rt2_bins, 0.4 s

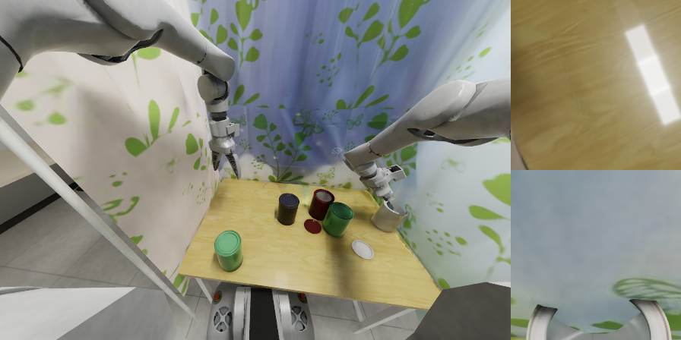R 358 -632 162, -8 -73 -68, -99 11 -1, 118. L 417 149 304, 0 0 -100, -50 -87 0, 119. Base. Camera -114 26 696, 81 -1 -58, -1 -100 0

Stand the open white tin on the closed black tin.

0 129 122 113 128 128 129 0 128 128 128 128 128 128 2 128 128 128
